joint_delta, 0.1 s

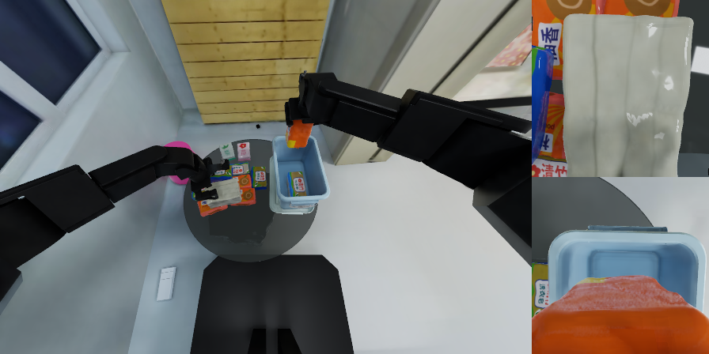R joints -63 21 77 -85 -65 -56 69, 653 -90 299, 34 4 -94, 8 -100 -1, 70. L joints 38 -43 -64 81 42 -37 -53, 505 216 139, 7 -24 -97, -96 -28 0, 99. Torso joints 154. Base. Camera 218 24 691, 51 0 -86, 0 -100 0

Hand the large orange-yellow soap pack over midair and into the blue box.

R500500503508500499500480 L499503498498499500500501 B500500500
